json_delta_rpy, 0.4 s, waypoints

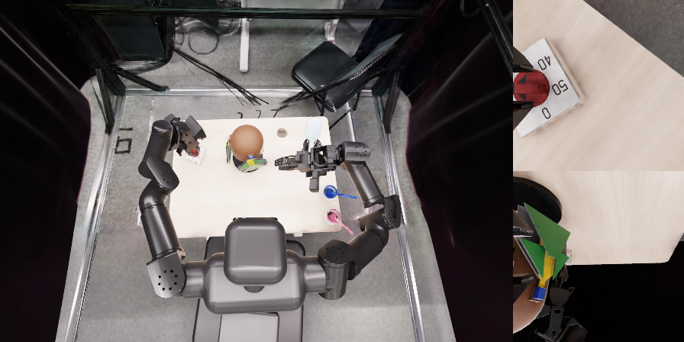R 430 -121 194, 7 90 -44, 3 44 90, 35. L 568 273 46, -5 -4 -100, 63 -78 0, 28. Camera 25 1 1270, 33 -2 -94, -4 -100 1

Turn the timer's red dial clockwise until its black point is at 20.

{"right": {"position": {"x": -25.1, "y": -26.0, "z": 26.7}, "rotation": {"roll": -0.2, "pitch": -0.1, "yaw": 0.0}, "grip": 0.32}, "left": {"position": {"x": -27.4, "y": 1.6, "z": 68.5}, "rotation": {"roll": -0.1, "pitch": -0.3, "yaw": -0.1}, "grip": 0.27}}
